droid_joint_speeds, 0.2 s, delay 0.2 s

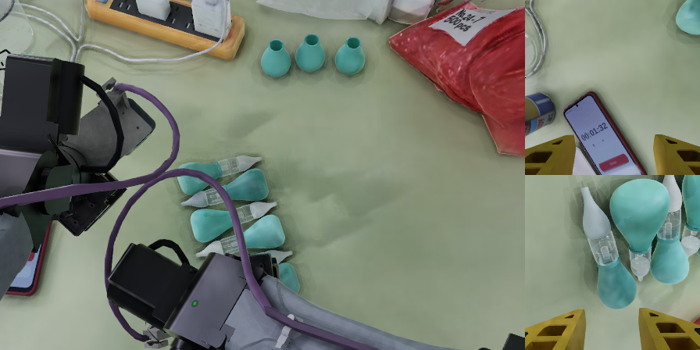R joints 58 102 70 -57 25 -34, 228 5 70, 37 -21 -91, 93 7 36, 31. L joints -9 86 67 -46 -6 39, 352 194 138, 44 5 -90, -64 -68 -35, 48. Camera 58 10 801, 39 -2 -92, -4 -100 0

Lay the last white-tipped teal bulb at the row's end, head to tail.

[-0.38, -0.30, -0.06, -0.10, -0.31, 0.14, 0.54, 0.00, 0.00, 0.00, 0.00, 0.00, 0.00, 0.48]
